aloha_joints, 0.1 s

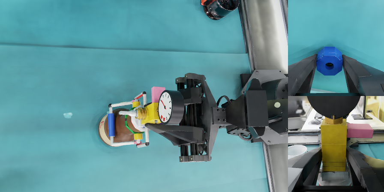R joints 10 3 52 18 -62 -10, -43 -19 212, 7 99 10, 100 -7 -1, 25. L joints 37 41 -23 0 70 112, 312 42 15, -1 1 -100, -23 97 1, 29. Camera -114 199 696, 19 -38 -90, -9 -92 37
[0.648, 0.718, -0.395, -0.002, 1.224, 1.955, 0.43, 0.182, 0.050, 0.899, 0.316, -1.081, -0.183, 0.38]

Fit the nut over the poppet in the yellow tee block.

[0.645, 0.664, -0.445, -0.001, 1.315, 1.936, 0.00, 0.182, 0.050, 0.899, 0.316, -1.081, -0.183, 0.00]
